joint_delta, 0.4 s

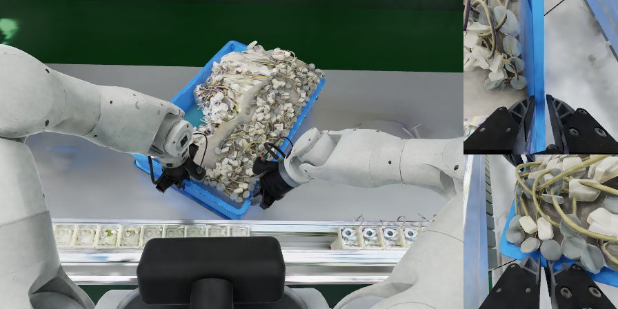R joints 16 -44 -50 -101 84 21 29, 350 -90 67, -9 56 -82, 89 -33 -33, 0. L joints -34 -77 64 -101 -53 8 -33, 398 95 92, 3 -7 -100, -84 55 -6, 18. Camera -5 -6 850, 55 -3 -84, -1 -100 3

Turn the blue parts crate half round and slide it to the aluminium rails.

R481486540487531507458500 L493521536492532464483496
